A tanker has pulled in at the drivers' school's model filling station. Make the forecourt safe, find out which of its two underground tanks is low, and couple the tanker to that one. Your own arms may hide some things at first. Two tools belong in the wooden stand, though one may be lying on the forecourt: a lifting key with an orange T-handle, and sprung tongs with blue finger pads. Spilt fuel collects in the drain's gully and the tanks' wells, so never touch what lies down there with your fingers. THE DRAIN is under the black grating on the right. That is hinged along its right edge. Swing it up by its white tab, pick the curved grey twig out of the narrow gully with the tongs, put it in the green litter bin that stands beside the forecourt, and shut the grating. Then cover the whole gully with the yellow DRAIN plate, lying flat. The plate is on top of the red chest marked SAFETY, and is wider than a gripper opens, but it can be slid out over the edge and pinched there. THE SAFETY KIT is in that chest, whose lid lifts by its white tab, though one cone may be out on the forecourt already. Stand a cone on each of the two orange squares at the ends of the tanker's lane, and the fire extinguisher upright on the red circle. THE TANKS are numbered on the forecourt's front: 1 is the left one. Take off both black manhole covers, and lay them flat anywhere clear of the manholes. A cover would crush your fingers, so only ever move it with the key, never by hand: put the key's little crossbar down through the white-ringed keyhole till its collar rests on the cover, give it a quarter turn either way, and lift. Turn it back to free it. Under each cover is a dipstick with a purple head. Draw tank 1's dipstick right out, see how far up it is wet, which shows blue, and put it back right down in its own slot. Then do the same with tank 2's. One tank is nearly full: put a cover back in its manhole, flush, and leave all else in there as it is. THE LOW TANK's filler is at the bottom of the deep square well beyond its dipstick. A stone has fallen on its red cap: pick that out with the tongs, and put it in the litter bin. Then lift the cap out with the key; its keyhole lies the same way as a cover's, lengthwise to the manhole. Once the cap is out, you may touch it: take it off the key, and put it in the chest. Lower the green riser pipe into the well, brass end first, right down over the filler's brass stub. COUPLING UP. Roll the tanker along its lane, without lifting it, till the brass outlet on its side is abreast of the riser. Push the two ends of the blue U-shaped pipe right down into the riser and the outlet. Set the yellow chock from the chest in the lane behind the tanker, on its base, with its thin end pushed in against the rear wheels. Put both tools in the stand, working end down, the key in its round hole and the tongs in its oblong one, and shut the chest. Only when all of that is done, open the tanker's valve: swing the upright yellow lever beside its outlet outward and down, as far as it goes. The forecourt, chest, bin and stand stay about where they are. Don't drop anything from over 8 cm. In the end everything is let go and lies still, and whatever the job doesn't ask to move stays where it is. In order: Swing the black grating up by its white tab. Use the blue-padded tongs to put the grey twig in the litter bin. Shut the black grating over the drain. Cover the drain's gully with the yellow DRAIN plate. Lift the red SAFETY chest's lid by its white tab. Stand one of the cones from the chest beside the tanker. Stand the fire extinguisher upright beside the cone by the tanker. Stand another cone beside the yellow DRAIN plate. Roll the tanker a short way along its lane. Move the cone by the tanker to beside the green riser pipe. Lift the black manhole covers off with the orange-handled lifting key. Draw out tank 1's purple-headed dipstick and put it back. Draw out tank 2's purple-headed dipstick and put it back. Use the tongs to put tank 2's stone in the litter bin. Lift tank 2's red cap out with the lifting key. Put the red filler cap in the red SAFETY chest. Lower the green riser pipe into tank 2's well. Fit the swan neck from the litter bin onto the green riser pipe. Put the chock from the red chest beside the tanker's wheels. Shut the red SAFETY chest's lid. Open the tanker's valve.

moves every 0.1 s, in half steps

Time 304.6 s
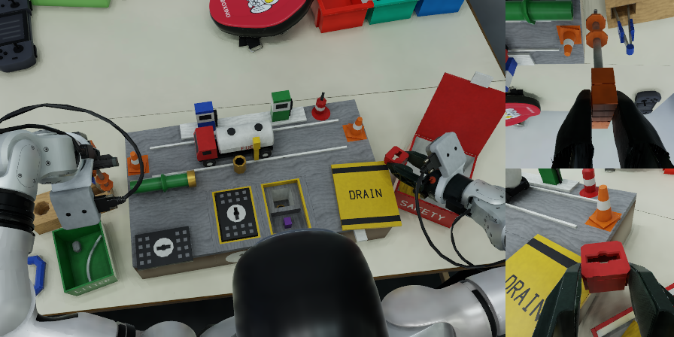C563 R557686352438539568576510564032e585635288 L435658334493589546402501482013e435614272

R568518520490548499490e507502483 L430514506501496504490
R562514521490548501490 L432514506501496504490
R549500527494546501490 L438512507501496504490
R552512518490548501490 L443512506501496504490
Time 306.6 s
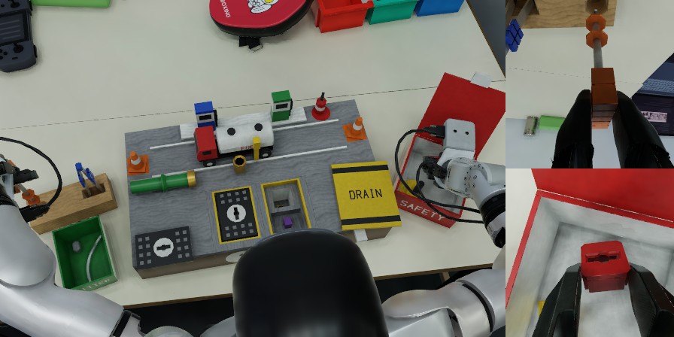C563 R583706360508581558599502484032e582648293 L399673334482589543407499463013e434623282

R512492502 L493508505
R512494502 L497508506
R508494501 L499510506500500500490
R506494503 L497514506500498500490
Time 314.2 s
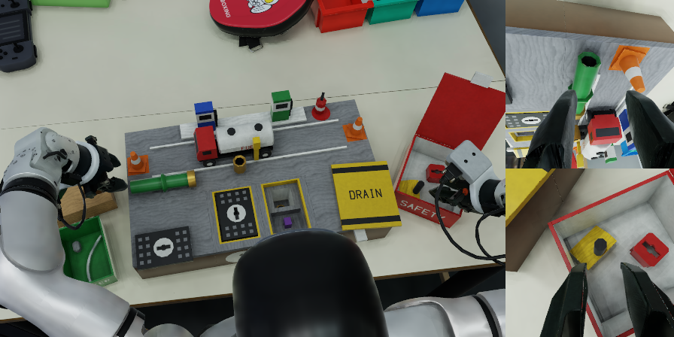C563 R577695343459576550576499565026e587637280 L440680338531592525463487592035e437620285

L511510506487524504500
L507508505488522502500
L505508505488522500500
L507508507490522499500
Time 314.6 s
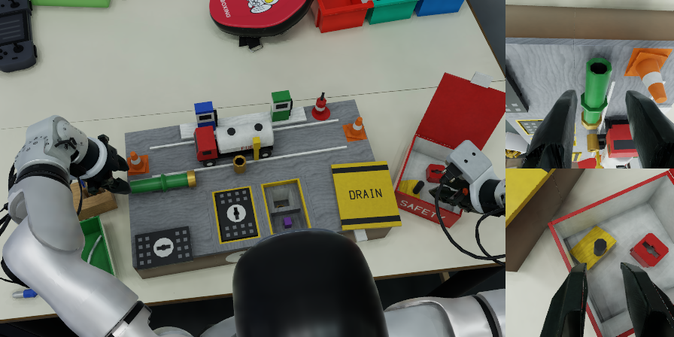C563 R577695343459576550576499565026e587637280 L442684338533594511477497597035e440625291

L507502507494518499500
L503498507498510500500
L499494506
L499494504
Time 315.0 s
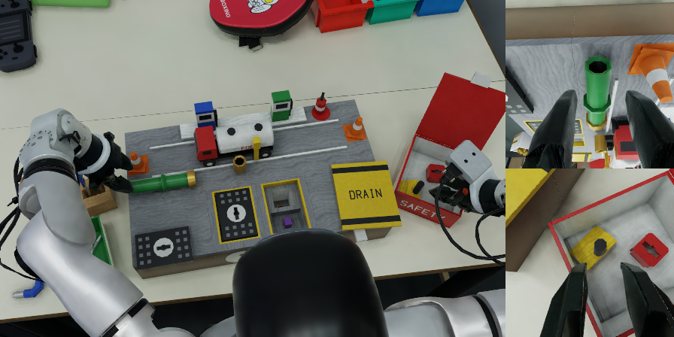C563 R577695343459576550576499565026e587637280 L443684339534594507483499599035e441627294

L500496502
hold
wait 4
L506514501500498500500
L510526501500496500500
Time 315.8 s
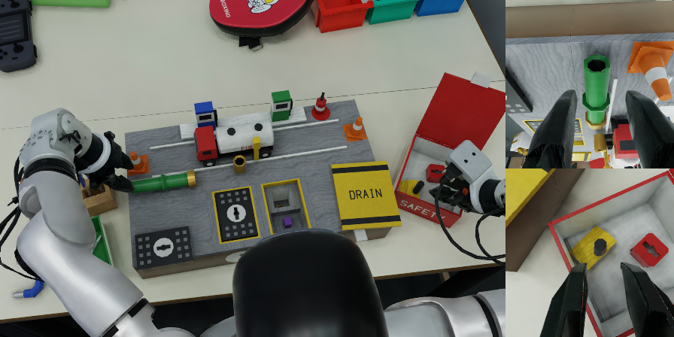C563 R577695343459576550576499565026e587637280 L443684339534594507483498599035e441628294

L510526499
L508528497
L508526499
L508528497
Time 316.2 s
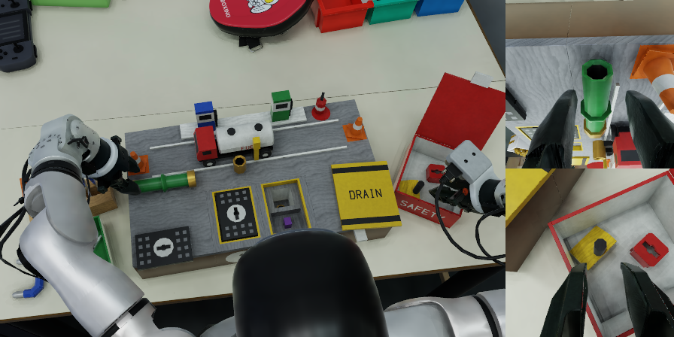C563 R577695343459576550576499565026e587637280 L445688340534594508482498598035e442628295

L506524499498498502500
L505522497
L505524497
L503518496
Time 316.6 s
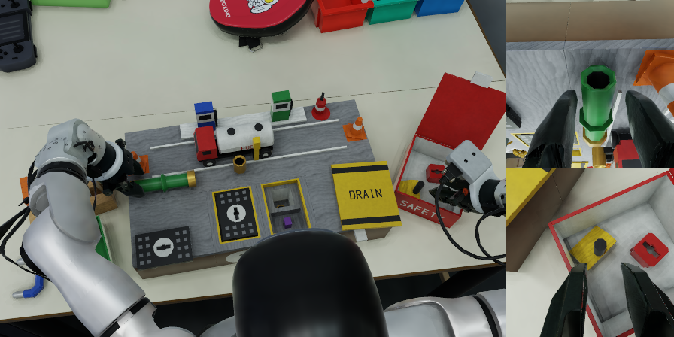C563 R577695343459576550576499565026e587637280 L446691340534594508481498598035e442629295

L503516496
L503514496
L503512496
L501510496
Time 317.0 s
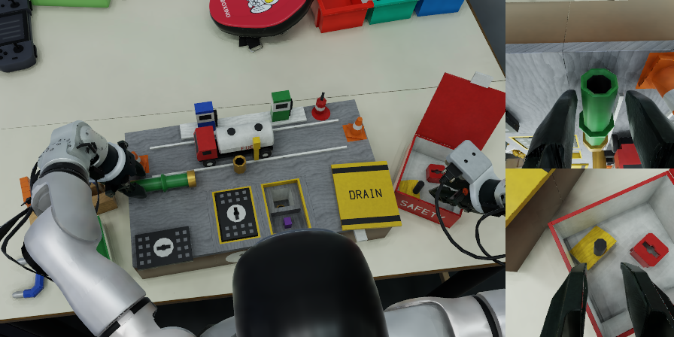C563 R577695343459576550576499565026e587637280 L447692340534594508481498598035e442630295

L499508496496500499475
L499508496498500500475
L500504498498500500485
L500504498498500502489
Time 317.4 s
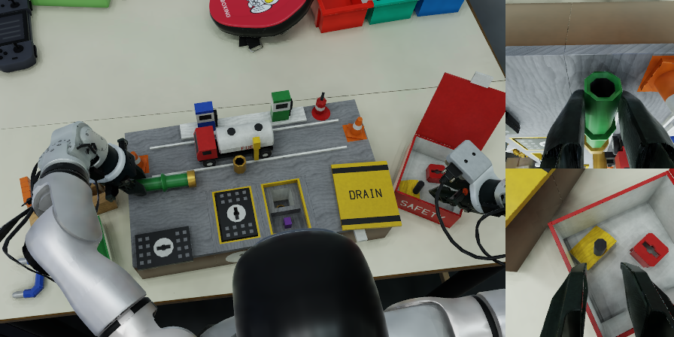C563 R577695343459576550576499565026e587637280 L447692340534594508481499598022e442630296

L498504498498500502489
L500504498500500502489
hold
hold
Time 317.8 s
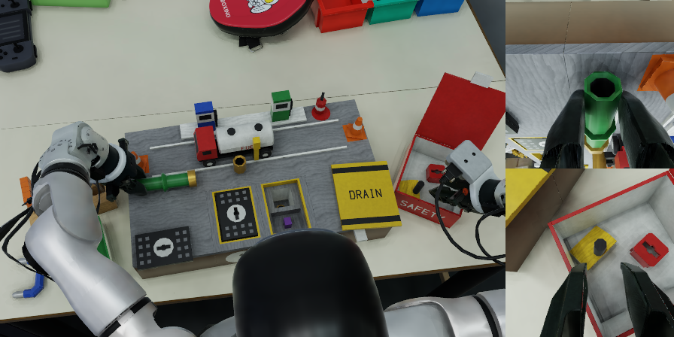C563 R577695343459576550576499565026e587637280 L447692340534594508481499598022e442630296

hold
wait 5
L498490498
L498480498
L503452492495492491490
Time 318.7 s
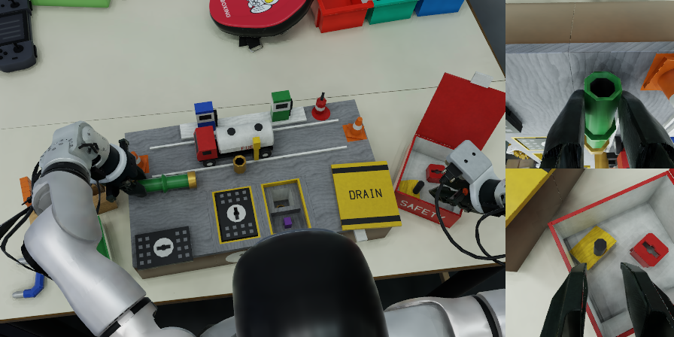C563 R577695343459576550576499565026e587637280 L447691339533594506481500598022e442629295

L509426493494486483490
L520422491490476474490
L530432488489472468490
L538448489485470463490
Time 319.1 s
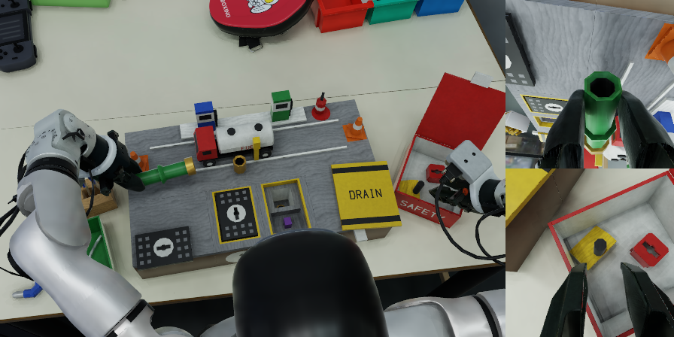C563 R577695343459576550576499565026e587637280 L449681336543590505469510594022e441624292

L542456490485472461490
L548462493485474461490
L551460495488474460490
L553460498486474459490
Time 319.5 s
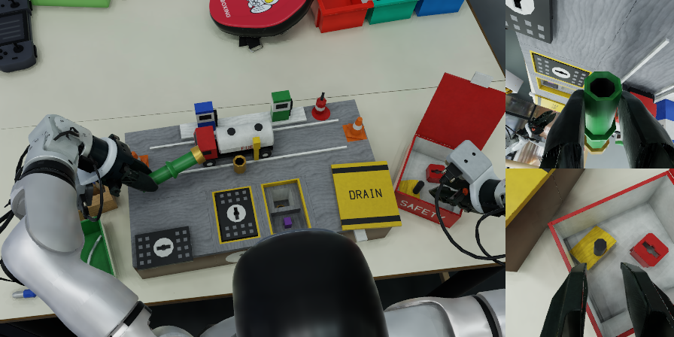C563 R577695343459576550576499565026e587637280 L455677334557582504458525587022e440622290

L555458498486474459490
L551456499485474461490e485502482
L547454499485472461490e483504479
L546452503485474461490
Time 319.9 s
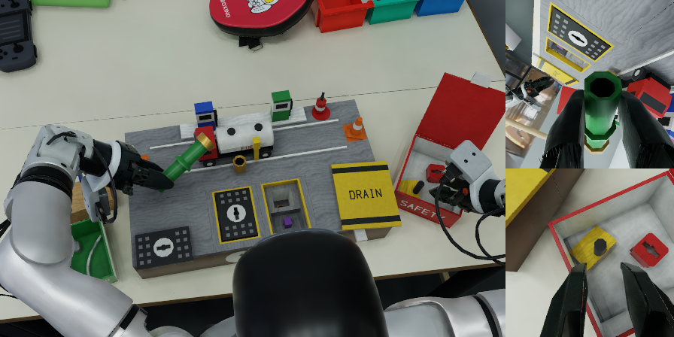C563 R577695343459576550576499565026e587637280 L463672333573568507450546574022e438623288

L548452503485476461490
L550450505486476459490
L550450503485474461490
L550448505486474459490
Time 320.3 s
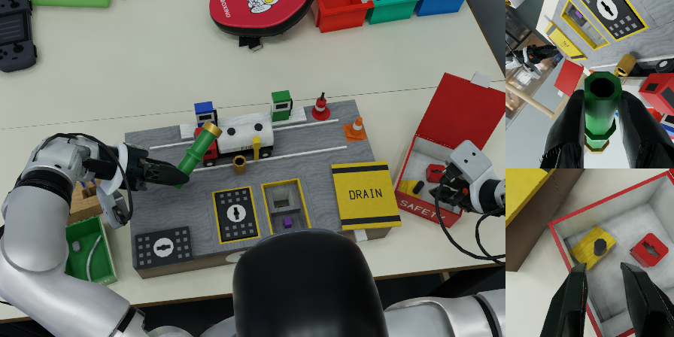C563 R577695343459576550576499565026e587637280 L470667332583555513449563559022e437622286

L550446505486474459490
L547446507484476459490
L545446509484476459490
L541448510484476461490
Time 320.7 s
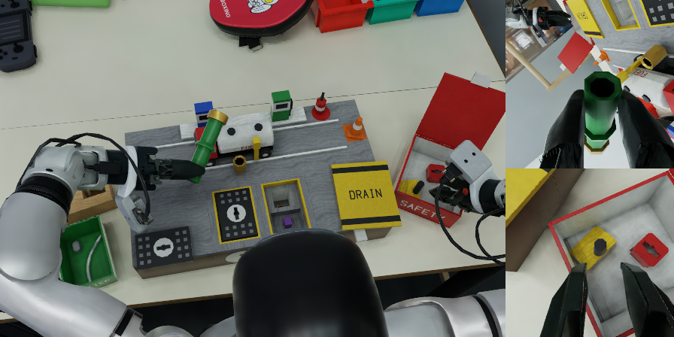C563 R577695343459576550576499565026e587637280 L476662333589541521454578543022e436622284

L537448510482476461490
L537450510480476461490
L539448512480476459490
L537450511480476459490
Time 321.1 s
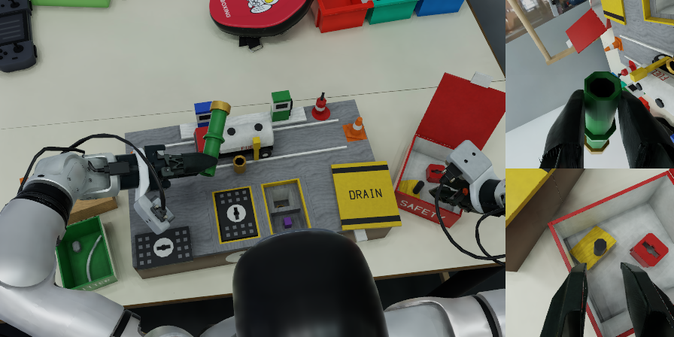C563 R577695343459576550576499565026e587637280 L482657334591528529465590525022e435622282

L534450513480476461490
L532454513477478462490
L530456515477476462490
L521462511488484472490
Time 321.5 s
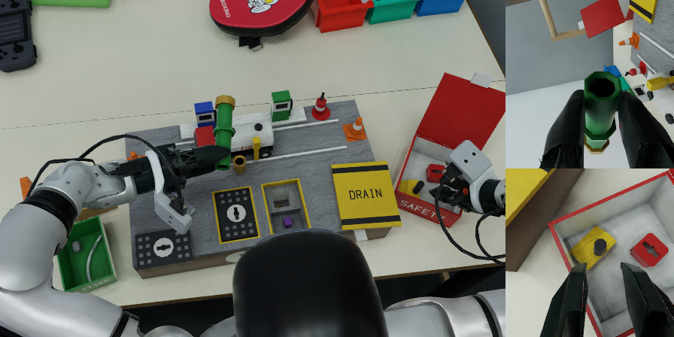C563 R577695343459576550576499565026e587637280 L487653335591518538478597506022e434622281

L511468510497490481490
L505476507503496490490
L503476507505498493490
L503476507505498493490
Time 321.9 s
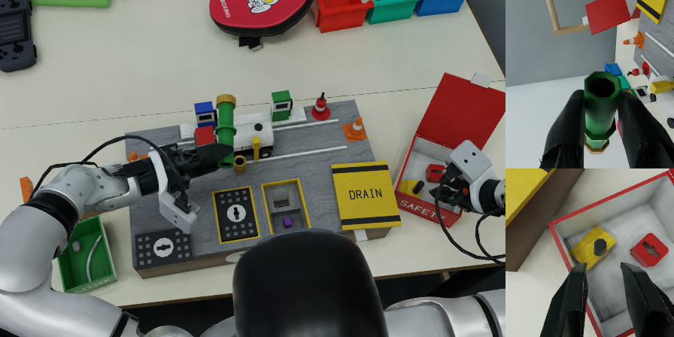C563 R577695343459576550576499565026e587637280 L488653335590516540481598504022e434622281

L503476507505498493490
L501480506505498493490
L501486504
L500492502
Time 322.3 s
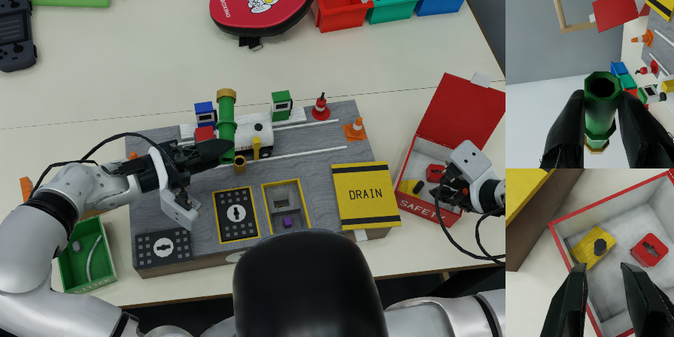C563 R577695343459576550576499565026e587637280 L488650336591512540484599506022e434622281

hold
hold
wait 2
L510498503487494490490
L518494505477488480490
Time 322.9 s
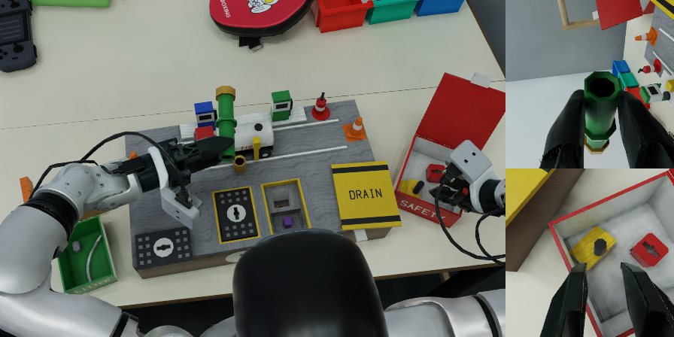C563 R577695343459576550576499565026e587637280 L488649336590511542486599505022e434622280

L525496506467484475490
L528500504466484473490
L528498504466484473490
L528498504463484474490
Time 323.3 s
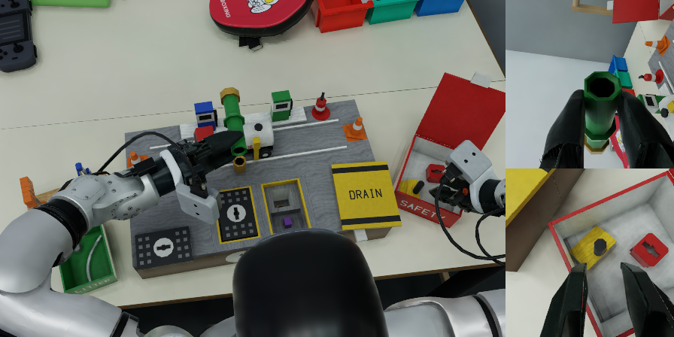C563 R577695343459576550576499565026e587637280 L492647338586504551505599484022e434622281

L526502504463484474490
L526502504463484474490
L526506500463486474490
L529508498461488476490e501504506
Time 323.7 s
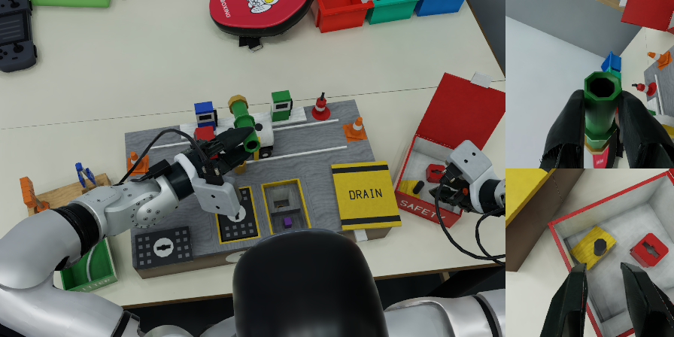C563 R577695343459576550576499565026e587637280 L497647339581502559523591465022e435622282

L529510496461488476490e503506508
L533506495463490476490
L531504493465488477490
L529506492463488474490
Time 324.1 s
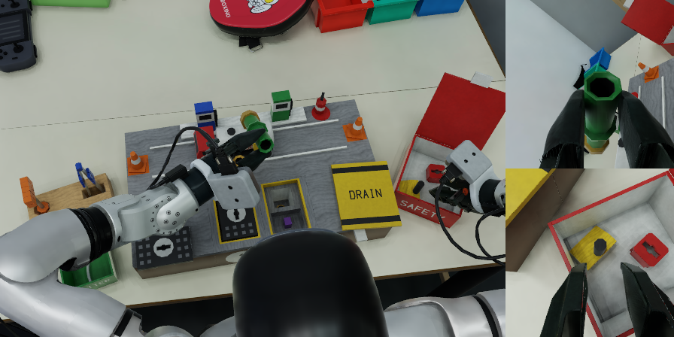C563 R577695343459576550576499565026e587637280 L501648339576505565539577449022e436622284

L525506496463488474490
L525510496463488474490
L521510497465486477490
L521512495465486477490
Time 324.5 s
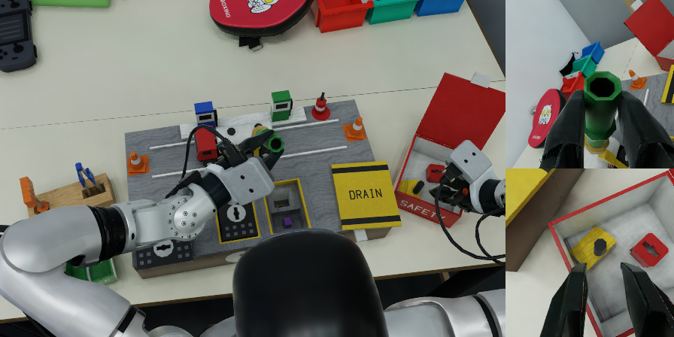C563 R577695343459576550576499565026e587637280 L504649339571508570553560440022e437622286

L519514495463486476490
L522512491463488476490
L517516492463486478490
L517520494463486478490
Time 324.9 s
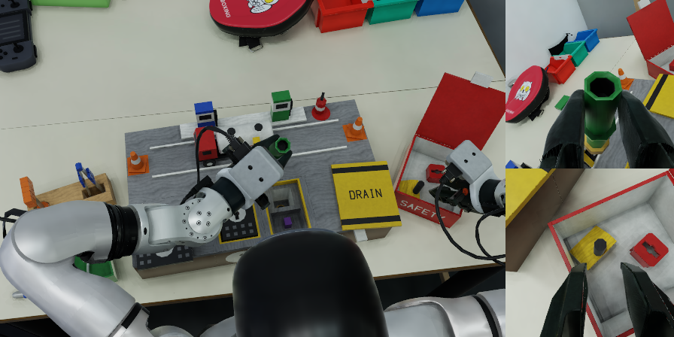C563 R577695343459576550576499565026e587637280 L507652339564516575567536435022e440621289

L515524496465486479490
L512526498465484479490
L512536500464484481490
L510546501462484482490
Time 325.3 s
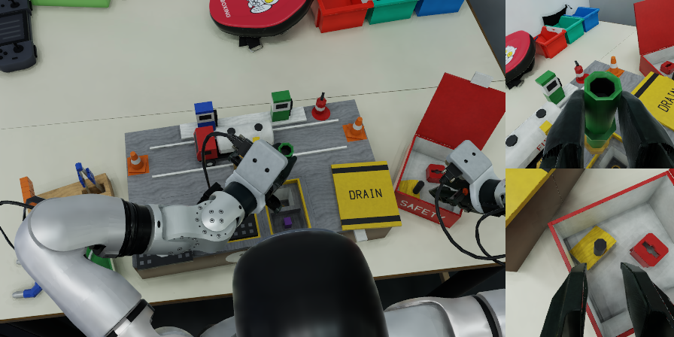C563 R577695343459576550576499565026e587637280 L508657339558525577576516437022e442622293

L508550501470488485490
L506542503481492489490
L506532503489494492490
L506524503493498493490e501530510
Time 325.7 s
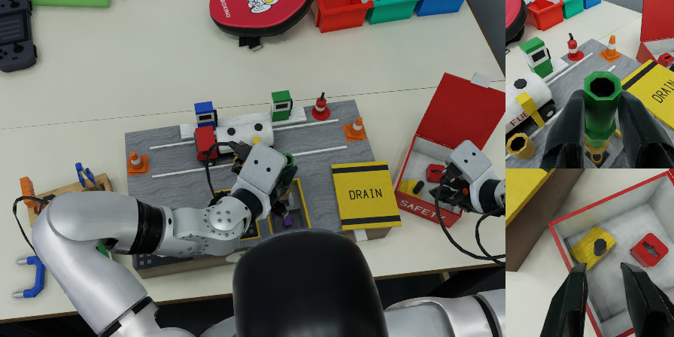C563 R577695343459576550576499565026e587637280 L509667340554535576581500442022e444627297

L506518501497498495490e497528508
L506510499
L510504498504504499490
L510506498506506499490
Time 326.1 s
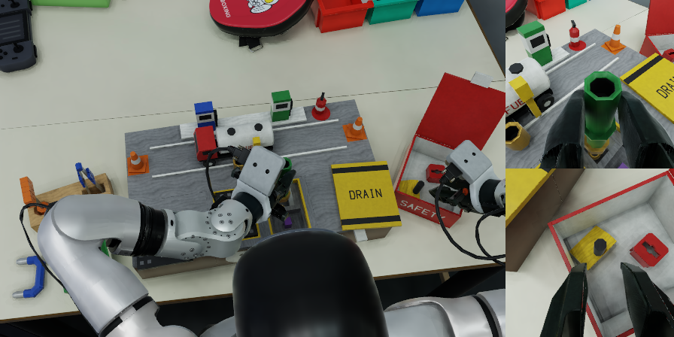C563 R577695343459576550576499565026e587637280 L509671340553537576583497444022e444631298

L510508498506506499490
L508508497506506499490
L507504497504506499490
L509498495504506499490
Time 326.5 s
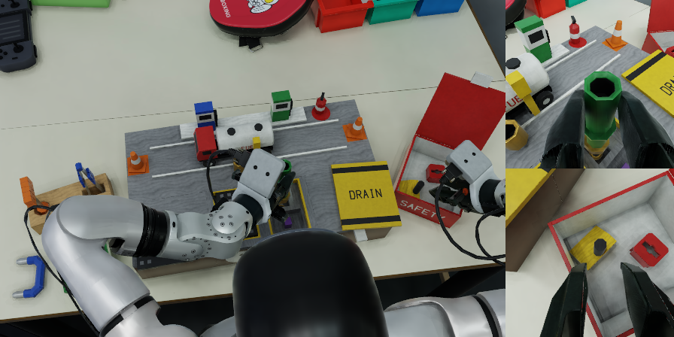C563 R577695343459576550576499565026e587637280 L509673341552537577583498444022e444633298

L509494493504506499490
L509494493504506499490
L509494493504506499490
L509494495504506499490
L507496497
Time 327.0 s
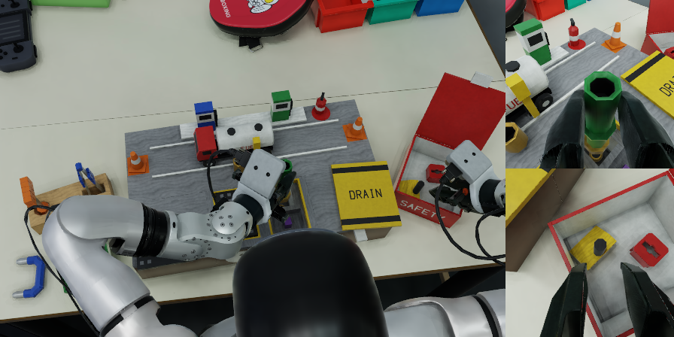C563 R577695343459576550576499565026e587637280 L509672340553536577583498444022e444633298

L505498497
hold
hold
hold
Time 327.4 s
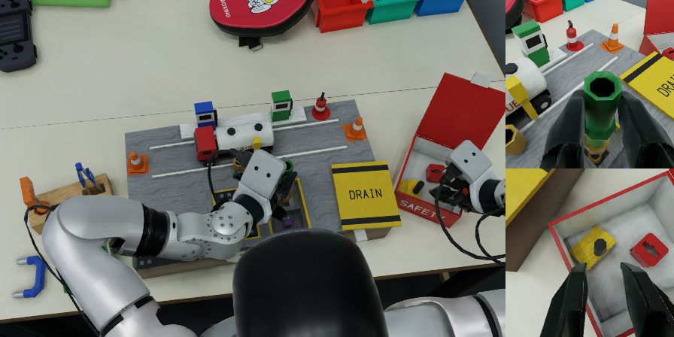C563 R577695343459576550576499565026e587637280 L510672340554535576582498443022e445633298

hold
L503502496498500502490
L503508496
L500514498
L498516502
L497514504
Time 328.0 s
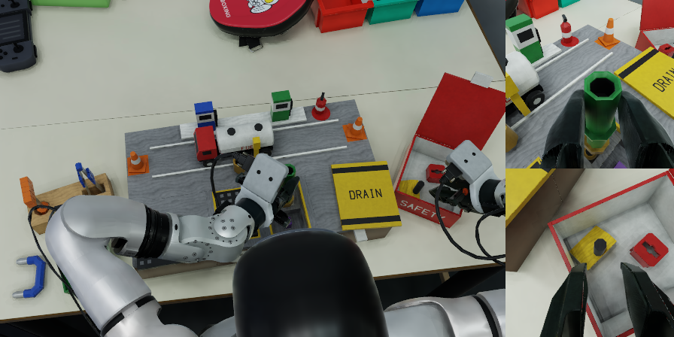C563 R577695343459576550576499565026e587637280 L510674339555536575581498442022e445634299

L495516503
L496522501
L496520499
L496520499497500506490
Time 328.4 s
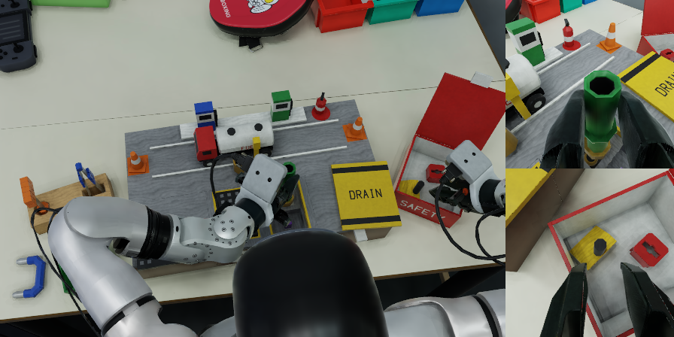C563 R577695343459576550576499565026e587637280 L511674340555533576582497442022e445636299

L494518497495500505490
L494520497495500505490
L494520497495500505490
L494518497495500505490
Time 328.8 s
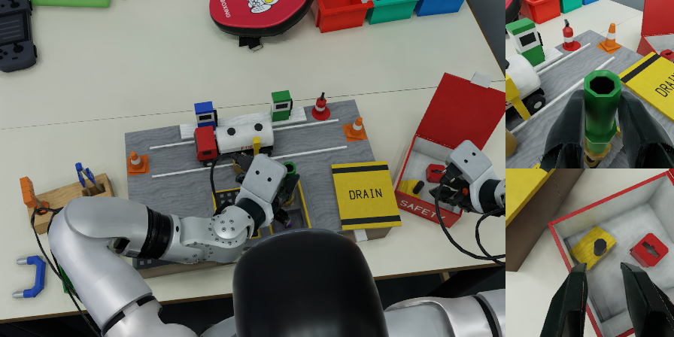C563 R577695343459576550576499565026e587637280 L511674340555533576582497442022e445636299

L495518495495500507490
L495516495495500505490
L494518497495500505490
L494516497495500505490
L496514497495500505490
L497514495495500505490
L496514497495500505490
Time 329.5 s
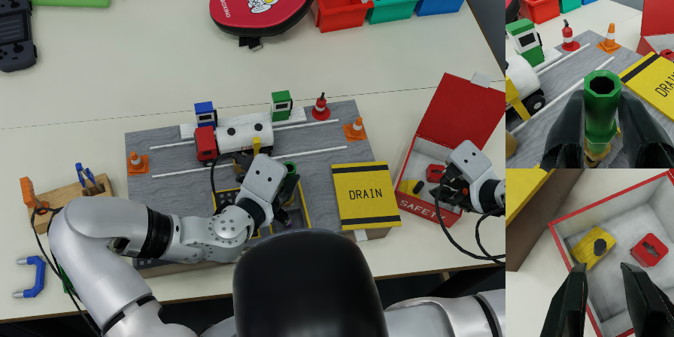C563 R577695343459576550576499565026e587637280 L511674340556533576581497442022e445636299

L494514497495500505490
L494514497495498505490
L494514497495498503490
L494514497495498503490
L494514497495498503490
L494514497495498503490
L494508497495498503490
L494504497495498503490
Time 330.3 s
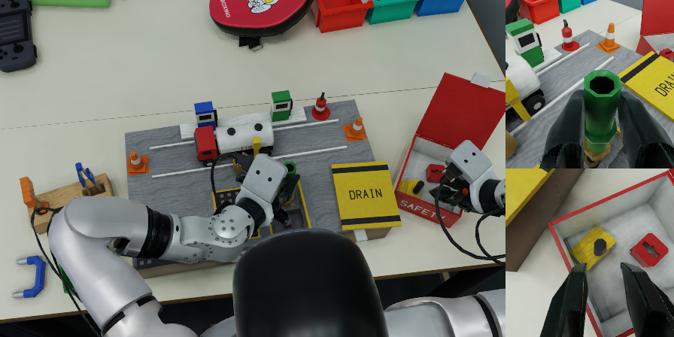C563 R577695343459576550576499565026e587637280 L511674340556533576581498441022e445636299

L494500497495498505490
L494494497
L494490497504498499490
L496486499511498492490
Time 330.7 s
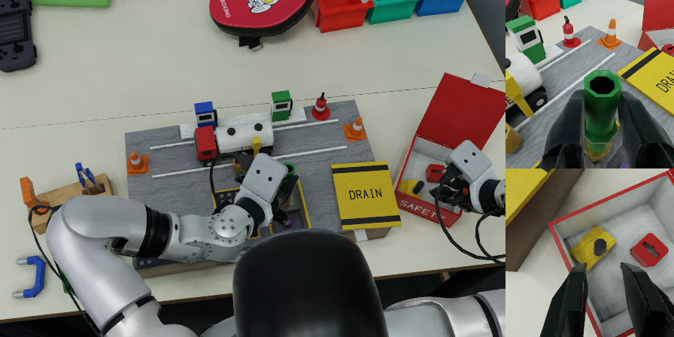C563 R577695343459576550576499565026e587637280 L510674340555535576581499442022e445634299

L498486500513500492490
L500488502509500495490
L501488504505500497490
L499490504
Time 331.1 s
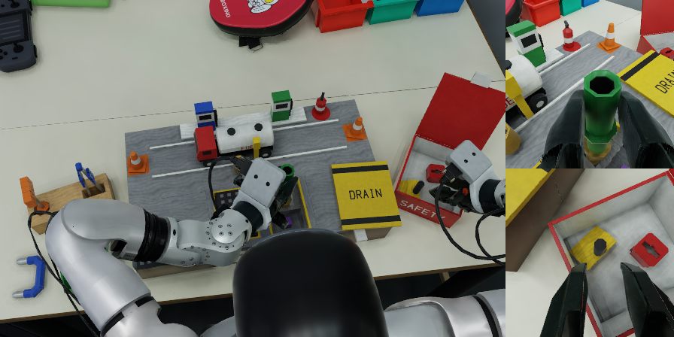C563 R577695343459576550576499565026e587637280 L510674339556532577581500441022e444636299

L499490504
L499488504
L499490504
L501490504
L502490502
L502492502
L502494500
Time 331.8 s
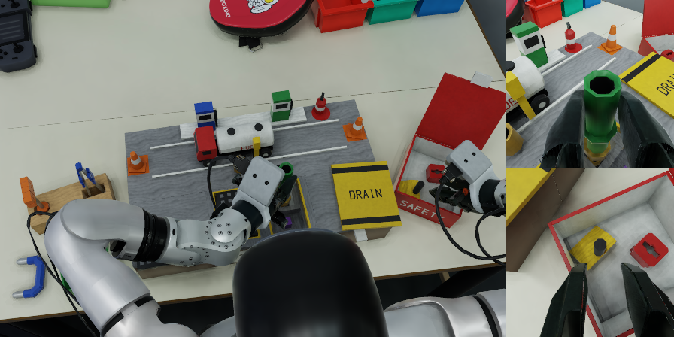C563 R577695343459576550576499565026e587637280 L510673339555531577581499442022e444636298

L502494500
L502496500
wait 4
L498500500
L498506500
